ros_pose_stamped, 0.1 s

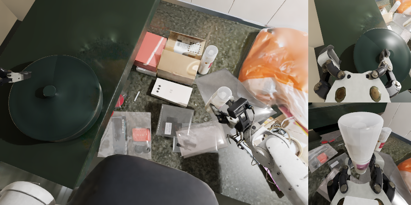R 485 -167 195, 56 80 -22, 82 -58 1, 55. L 352 457 417, 75 -30 -58, -35 -94 3, 120. Camera 184 -8 987, 27 8 -96, 29 -96 0
right_pose: {position: {x: 0.4850, y: -0.1672, z: 0.1954}, orientation: {x: -0.693, y: -0.362, z: -0.555, w: 0.286}}
right_gripper: {position: 0.0547}
left_pose: {position: {x: 0.3525, y: 0.4575, z: 0.4170}, orientation: {x: 0.877, y: -0.152, z: 0.446, w: 0.096}}
left_gripper: {position: 0.1202}

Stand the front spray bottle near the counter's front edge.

right_pose: {position: {x: 0.4629, y: -0.1730, z: 0.1928}, orientation: {x: -0.691, y: -0.366, z: -0.550, w: 0.292}}
right_gripper: {position: 0.0139}
